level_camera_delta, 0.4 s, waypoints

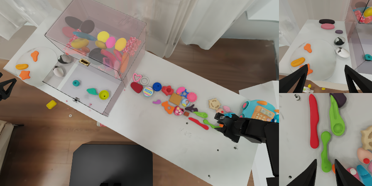R 385 642 -2, -22 97 10, 51 3 86, 32. L -557 522 193, 33 46 83, 93 0 -37, 68. Camera 686, 1 97 24, 100 -1 0

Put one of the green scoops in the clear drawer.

R503498501503501501503 L500500500500500500501
